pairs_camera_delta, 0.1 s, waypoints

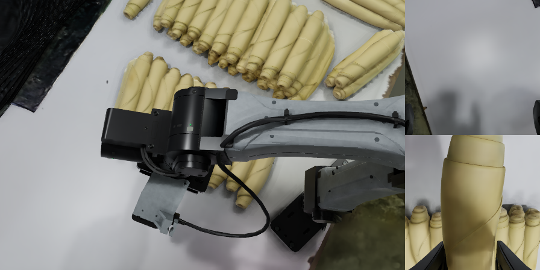R -48 54 666, -18 24 95, -93 -37 -8, 42. L -343 166 472, -29 -5 95, 73 -66 19, 98. Camera 796, 0 -30 -95

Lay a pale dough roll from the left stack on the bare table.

R: position x=-16 y=+52 z=+4 rotation rx=+0.0 ry=+1.8 rz=+4.2 grip=-2 | L: position x=+0 y=+0 z=+0
